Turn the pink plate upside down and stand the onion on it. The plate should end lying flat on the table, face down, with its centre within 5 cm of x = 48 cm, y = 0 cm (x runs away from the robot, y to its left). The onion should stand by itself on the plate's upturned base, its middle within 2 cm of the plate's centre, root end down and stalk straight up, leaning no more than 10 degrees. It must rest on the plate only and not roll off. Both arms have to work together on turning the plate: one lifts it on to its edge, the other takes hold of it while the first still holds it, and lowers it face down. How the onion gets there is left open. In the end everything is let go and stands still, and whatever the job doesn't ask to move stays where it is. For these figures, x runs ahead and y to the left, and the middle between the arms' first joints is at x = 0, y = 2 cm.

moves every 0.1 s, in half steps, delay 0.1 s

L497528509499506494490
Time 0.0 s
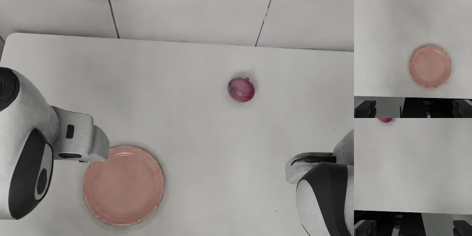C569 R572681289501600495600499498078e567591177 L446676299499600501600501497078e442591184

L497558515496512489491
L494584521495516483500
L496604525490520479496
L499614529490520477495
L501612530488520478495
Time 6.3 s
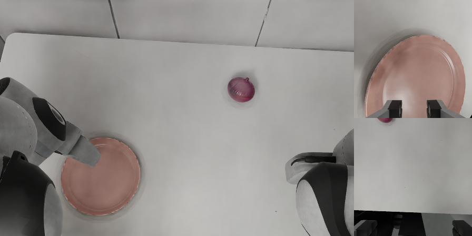C569 R572681289501600495600499498078e567591177 L441738316539590479579456458025e444597260

L453504521
L457506522
L463510521496506503500
L465514520496508503500
L465518518494508503500
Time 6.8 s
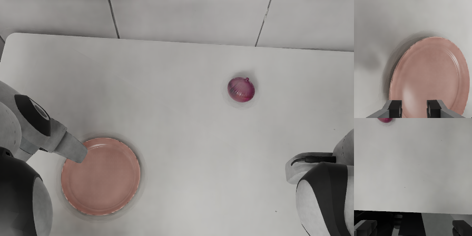C569 R572681289501600495600499498078e567591177 L434736318540590483580456459025e442597260

L464520517494508503500
L464522517493508505500
L464524517493508505500
L464524517493508505500
L470524515493508505500
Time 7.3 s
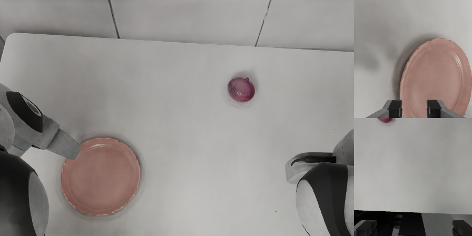C569 R572681289501600495600499498078e567591177 L430736320541590483580456459025e441598261

L474522513492508503500
L479522510492508503500
L481522507493508505500
L483522507495508505500
L483520507495508505500
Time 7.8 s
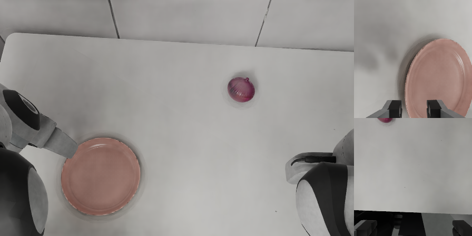C569 R572681289501600495600499498078e567591177 L429737320540590482580456458025e441599262

L485520509494508503500
L491514506496504503500
L495510505
hold
hold
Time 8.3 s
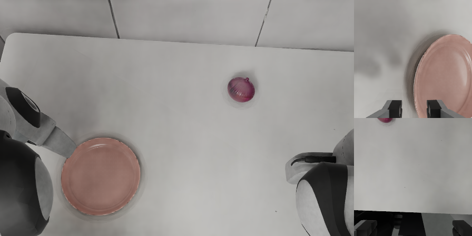C569 R572681289501600495600499498078e567591177 L427740322538590479579456457025e441601265

L502492498
L504492497
L504492497
L504492497
L504492497
L504492497
L504492497
L504494497
L503496495
L503498493
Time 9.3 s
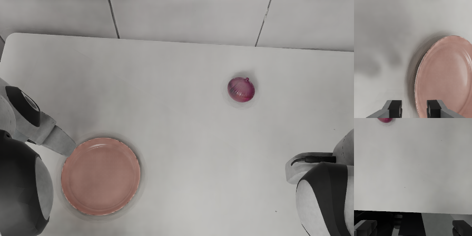C569 R572681289501600495600499498078e567591177 L427739322538590479579457457025e441601265

L503500493
L501500496
hold
hold
hold
